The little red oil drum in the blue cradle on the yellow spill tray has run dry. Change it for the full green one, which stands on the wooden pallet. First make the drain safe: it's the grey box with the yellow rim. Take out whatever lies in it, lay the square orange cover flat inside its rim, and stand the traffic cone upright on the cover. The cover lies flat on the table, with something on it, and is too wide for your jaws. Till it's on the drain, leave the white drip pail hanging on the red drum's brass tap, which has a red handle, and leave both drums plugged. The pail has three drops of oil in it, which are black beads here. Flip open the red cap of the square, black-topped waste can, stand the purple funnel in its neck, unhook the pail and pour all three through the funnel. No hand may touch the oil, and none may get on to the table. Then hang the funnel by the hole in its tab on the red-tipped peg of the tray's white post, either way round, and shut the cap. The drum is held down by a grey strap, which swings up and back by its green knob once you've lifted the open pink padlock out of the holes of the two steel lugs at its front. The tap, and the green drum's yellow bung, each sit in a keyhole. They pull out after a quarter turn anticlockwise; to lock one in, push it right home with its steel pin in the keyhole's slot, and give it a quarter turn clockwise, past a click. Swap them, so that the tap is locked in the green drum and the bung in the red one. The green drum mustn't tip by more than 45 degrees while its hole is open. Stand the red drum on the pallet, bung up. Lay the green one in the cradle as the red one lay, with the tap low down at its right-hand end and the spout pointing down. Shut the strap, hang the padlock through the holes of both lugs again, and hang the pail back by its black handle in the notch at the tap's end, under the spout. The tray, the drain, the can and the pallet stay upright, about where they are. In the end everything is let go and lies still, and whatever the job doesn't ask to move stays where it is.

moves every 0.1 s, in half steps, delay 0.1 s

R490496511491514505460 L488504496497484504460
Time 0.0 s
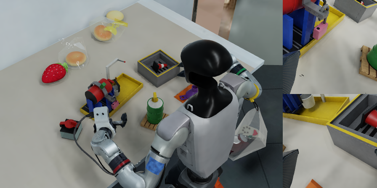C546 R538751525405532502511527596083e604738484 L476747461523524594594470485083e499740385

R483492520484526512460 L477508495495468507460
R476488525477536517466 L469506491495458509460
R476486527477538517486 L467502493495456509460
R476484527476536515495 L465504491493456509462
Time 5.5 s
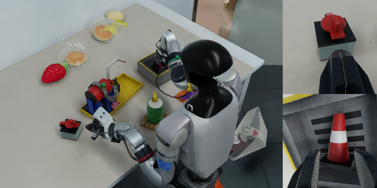C546 R522758545490594534538535414036e538724485 L449755453416533543546500589000e515754402

R503522505
R501518506
R501522506
R505522507
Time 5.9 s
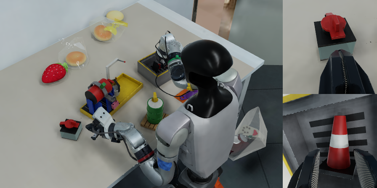C546 R522761546491594534539535415036e538723485 L449755453416533543546500589000e515754402

R505520505
R506514503
R506510501
R508508501
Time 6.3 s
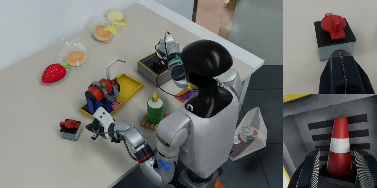C546 R521762547491594534539535415036e538724486 L449755453416533543546500589000e515754402

R508508501
R508508501
R508508501
R506506501
R504504501
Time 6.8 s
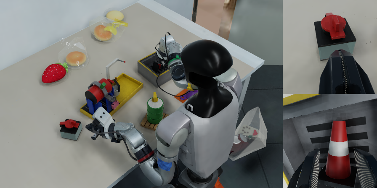C546 R522763547491594534539534414036e538724486 L449755453416533543546500589000e515754402

R502502500
hold
R500500500500500500477
R500500500500500500477
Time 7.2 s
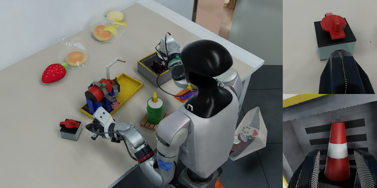C546 R522763547491594533539534414031e538724486 L449755453416533543546500589000e515754402

R500500500500500500487
R500500500500500500491
R500500500500500500492
R500500500500500500492
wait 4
R500460498
R501420494
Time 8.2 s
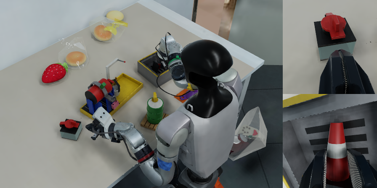C546 R522763547491594533538534414022e538723486 L449755453416533543546500589000e515754402

R506404503508494497490
R509412509517488494490
R515440518525478492490
R515458524532472491490e493496493
